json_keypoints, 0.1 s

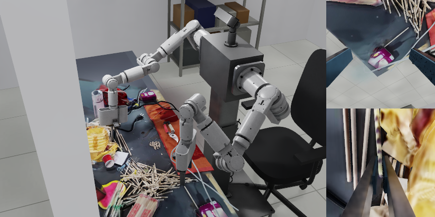R 594 -160 17, 11 22 -97, 99 10 13, 6. L 414 438 230, -3 1 -100, -62 -78 1, 94. Camera 869 1410 1292, -28 -78 -56, -94 34 0
{"right": {"points": [581.1, -186.6, 133.3, 581.2, -161.3, 15.2, 607.1, -158.6, 18.8]}, "left": {"points": [417.3, 437.2, 349.6, 378.2, 393.5, 230.4, 449.5, 482.5, 229.0]}}

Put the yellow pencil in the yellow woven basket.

{"right": {"points": [579.6, -187.5, 138.0, 580.3, -162.2, 20.1, 604.2, -159.6, 23.3]}, "left": {"points": [415.6, 437.2, 348.1, 376.5, 393.5, 228.9, 447.8, 482.5, 227.4]}}
